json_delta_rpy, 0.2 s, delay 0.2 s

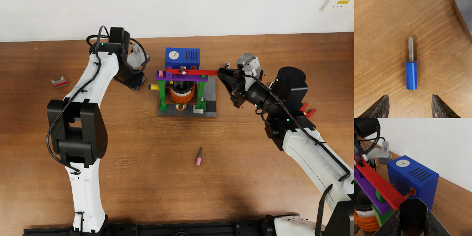R 418 -119 238, 71 66 -25, 68 -73 1, 22. L 511 168 56, 21 -14 -97, -55 -83 0, 42. Camera 70 30 787, 37 -2 -93, -3 -100 1

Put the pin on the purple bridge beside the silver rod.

{"right": {"grip": 0.00}, "left": {"position": {"x": 1.9, "y": -1.8, "z": -6.5}, "grip": 0.43}}
